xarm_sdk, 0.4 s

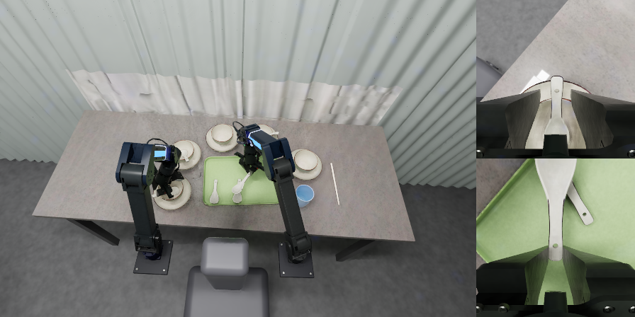R 371 -93 86, -23 -3 -97, 60 78 -17, 16. L 251 312 114, -26 43 -87, 81 58 5, 35. Camera -196 -45 1143, 52 1 -85, 3 -100 1
right.set_servo_cartesian([370.7, -93.1, 86.2, -170.1, -9.2, 140.7])
right.set_gripper_position(164)
left.set_servo_cartesian([251.2, 312.4, 114.3, 177.0, -30.0, 126.9])
left.set_gripper_position(357)

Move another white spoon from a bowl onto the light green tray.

right.set_servo_cartesian([368.9, -34.3, 66.6, -175.2, -11.3, 159.9])
right.set_gripper_position(0)
left.set_servo_cartesian([251.2, 312.4, 114.3, 176.9, -30.0, 126.9])
left.set_gripper_position(367)
